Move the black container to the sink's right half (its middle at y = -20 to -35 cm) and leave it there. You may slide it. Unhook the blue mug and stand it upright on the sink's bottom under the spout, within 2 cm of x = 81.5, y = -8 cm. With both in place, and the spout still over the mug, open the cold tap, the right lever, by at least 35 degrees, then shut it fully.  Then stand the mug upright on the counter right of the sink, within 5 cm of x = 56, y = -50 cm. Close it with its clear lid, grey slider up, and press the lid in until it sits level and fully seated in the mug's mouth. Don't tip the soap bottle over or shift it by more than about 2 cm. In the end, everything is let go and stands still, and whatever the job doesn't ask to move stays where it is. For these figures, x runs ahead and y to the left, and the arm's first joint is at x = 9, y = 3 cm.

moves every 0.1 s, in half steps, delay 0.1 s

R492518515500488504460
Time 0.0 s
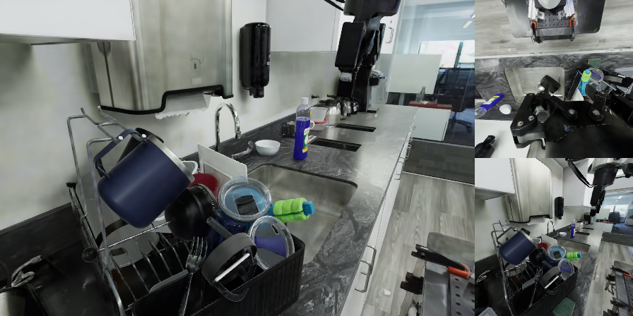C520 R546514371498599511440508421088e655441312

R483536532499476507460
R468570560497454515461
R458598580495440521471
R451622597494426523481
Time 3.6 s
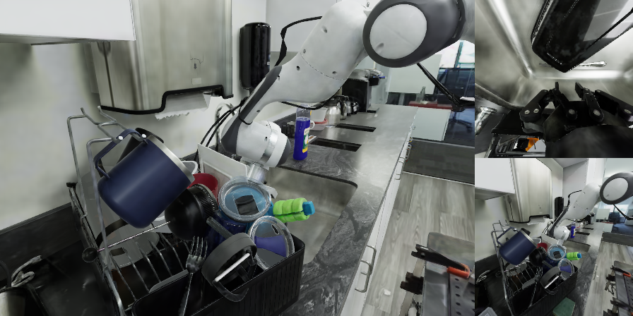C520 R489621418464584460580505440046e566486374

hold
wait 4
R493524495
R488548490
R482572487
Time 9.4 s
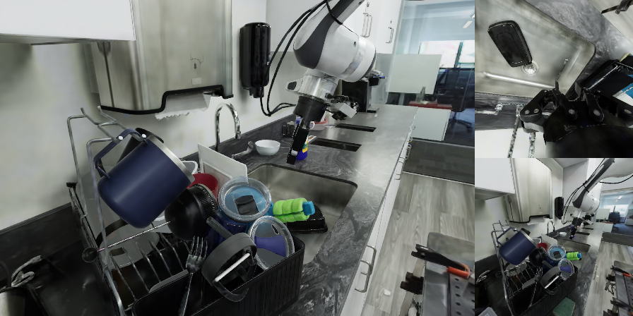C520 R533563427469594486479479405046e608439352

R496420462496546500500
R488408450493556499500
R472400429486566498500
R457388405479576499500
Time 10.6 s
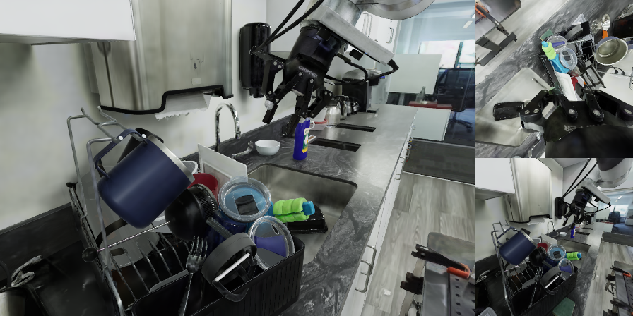C520 R514528374458589484412455485046e641435331

R407466373460574514500
R408472383464568514500
R404494401470556511500
R399514415474548511500
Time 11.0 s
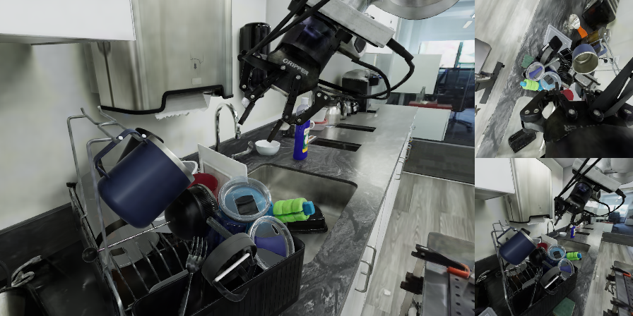C520 R502525352448584485416452524046e641435327

R399532435480536508500
R400542451483528507500
R417530475487520505500
R433512492489514506500
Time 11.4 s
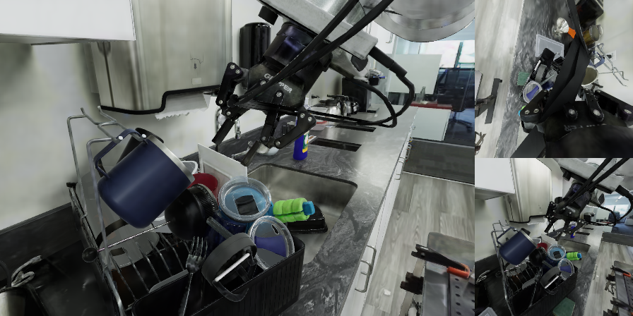C520 R493530340444581487422453541046e635434326

R447496503492510506500
R455486505495508507500
R462482504495506507500
R463484503495506507500
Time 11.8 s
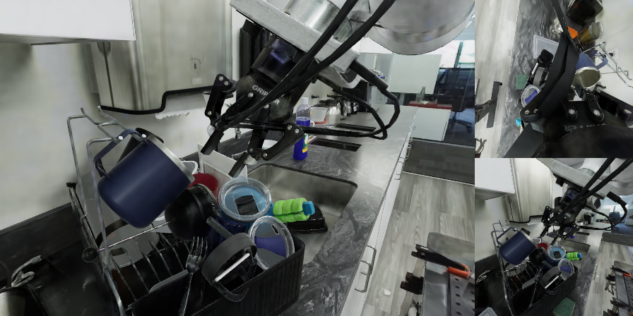C520 R490532340443581487424453545046e629434327

R469490500496504505500
R478498500
R488502502
R495502503
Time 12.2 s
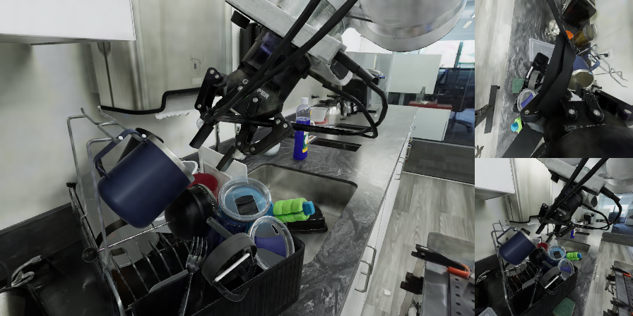C520 R486530340441580487426453547046e627434328

hold
R504498500
R504496500
R504498500
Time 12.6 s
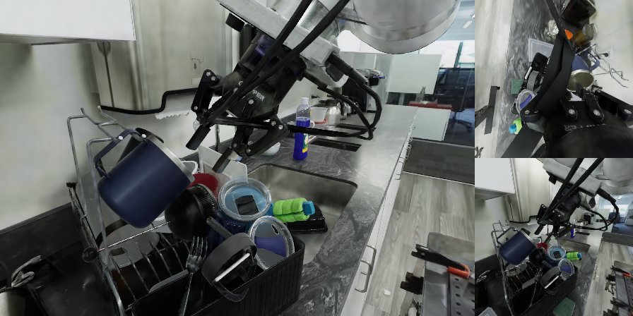C520 R485531340441580487426453548046e626434328

R505498502
R505498502
R504498500
R506498499
R506498499
R506498499
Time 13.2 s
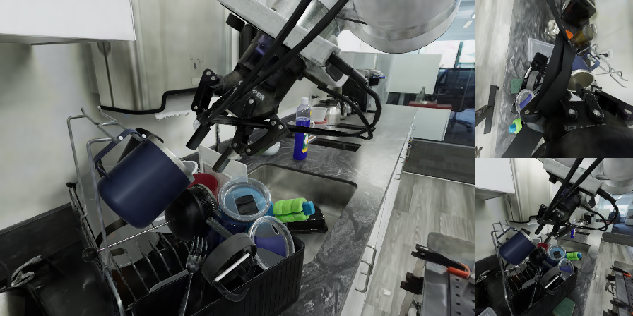C520 R485531340441579487426453547046e626434328

R506500499
R506502499
R506504499
R506504499
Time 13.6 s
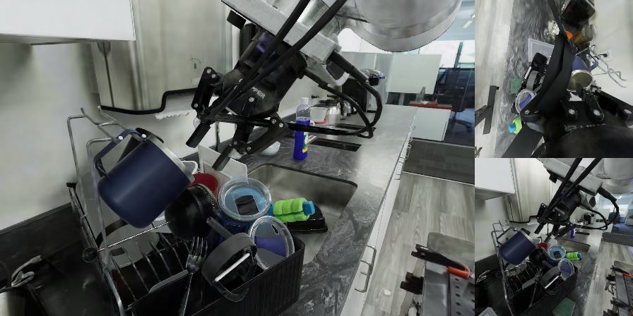C520 R485530340440579487426452547046e627434328

R504502498
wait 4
R489514497
R480528492
R470542491
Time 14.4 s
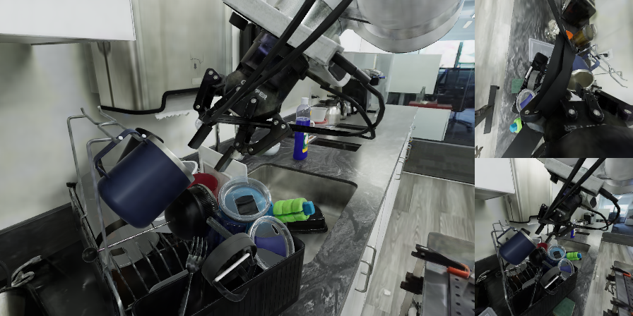C520 R486531339441579486426453547046e626434328

R460554492
R450556495503504501500
R442556496
R450536499501504502460
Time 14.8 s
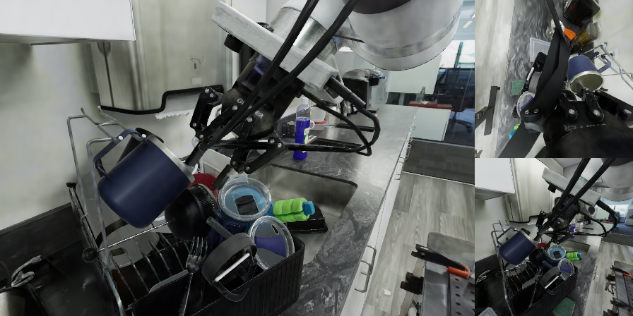C520 R484537338441580486425453547046e622434329

R462518501501502502460
R471504504501502502460
R475498504501502502467
R478500505501502502477
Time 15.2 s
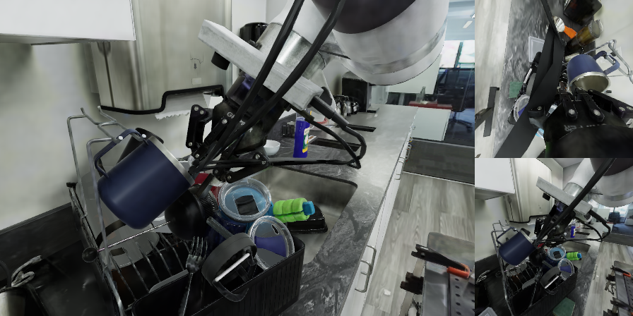C520 R482540337441580487426453548018e617435330

R482504505501502502487
R484506504500502500494
R484506504500502500494
R484506504500500500494
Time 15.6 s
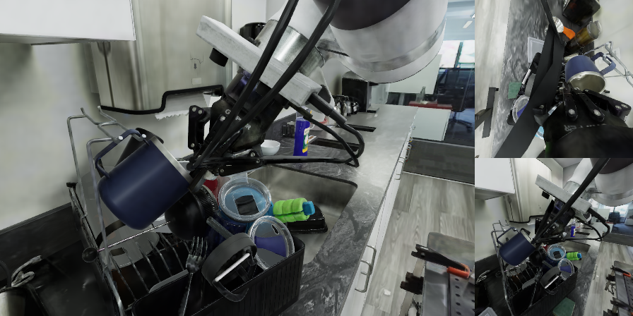C520 R481539337441580487426453548006e616435330

R484506504
R486506503
R489506501
R493504499
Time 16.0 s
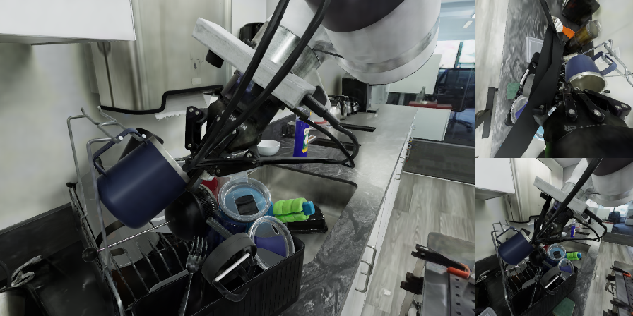C520 R480540338441580487426453548006e615435331

R498502496
R499502494
R501500493
R501500493
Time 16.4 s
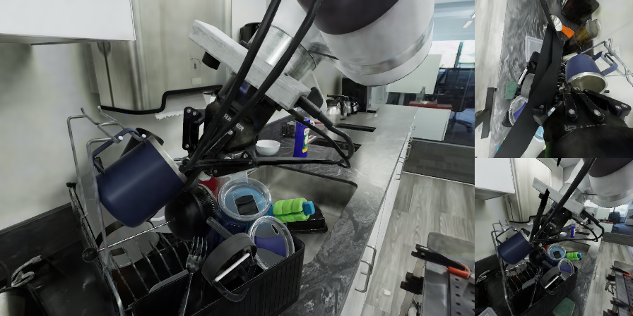C520 R479540339441580487426453548006e614435331

R510490502506500495494
R519480510511500487494
R526474516516500478494
R535470516517500473494
R539468514523502466494
